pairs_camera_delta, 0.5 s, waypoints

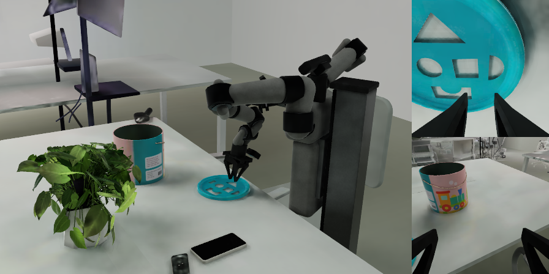R 173 -144 2119, -99 15 1, -4 -34 94, 89. L 104 154 1855, -17 96 24, 65 29 -70, 27. Camera 845, 0 -94 -34

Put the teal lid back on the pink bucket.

R: position x=+0 y=+0 z=+0 rotation rx=-0.1 ry=+0.0 rz=-0.1 grip=+1 | L: position x=-1 y=+50 z=+15 rotation rx=-0.2 ry=+0.1 rz=+0.0 grip=+1
